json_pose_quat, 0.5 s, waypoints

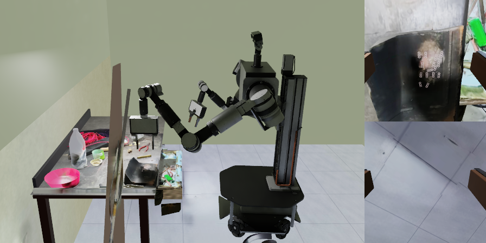R 466 -462 -77, 28 1 -96, 64 -75 18, 74. L 678 430 115, 0 0 -100, -100 -2 0, 74. Base. Camera 366 2106 873, 7 -94 -34, -100 -7 0
{"right": {"position": [0.466, -0.462, -0.077], "rotation": [0.045, 0.926, 0.350, 0.136], "gripper": 0.074}, "left": {"position": [0.678, 0.430, 0.115], "rotation": [0.002, 0.713, -0.701, 0.000], "gripper": 0.074}, "base": [0.000, 0.000, 0.000]}

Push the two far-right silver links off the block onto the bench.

{"left": {"position": [0.680, 0.437, 0.097], "rotation": [-0.003, 0.714, -0.700, 0.002], "gripper": 0.054}}
